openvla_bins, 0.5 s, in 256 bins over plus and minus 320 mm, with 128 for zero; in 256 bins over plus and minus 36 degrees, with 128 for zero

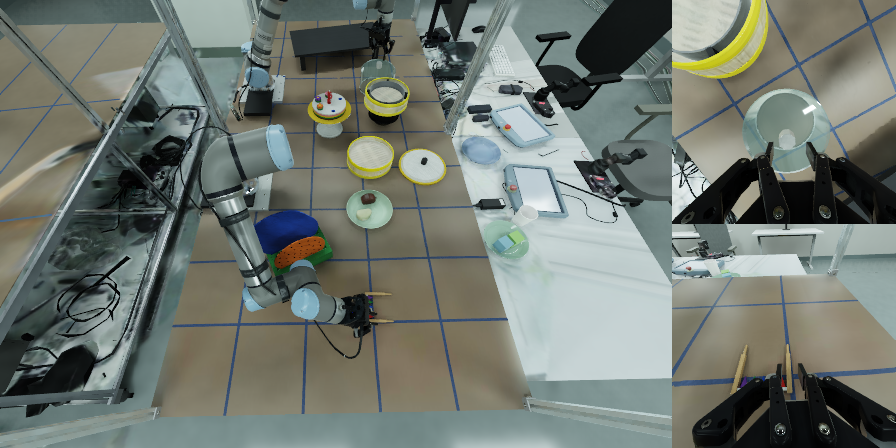R 128 323 909, 72 36 60, -3 87 -49, 30. L 236 -907 1450, 1 49 87, -88 -41 24, 54. Camera 998, -1 -49 -87

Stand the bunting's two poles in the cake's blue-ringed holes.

133 132 135 128 128 128 85 128 128 128 128 128 128 156
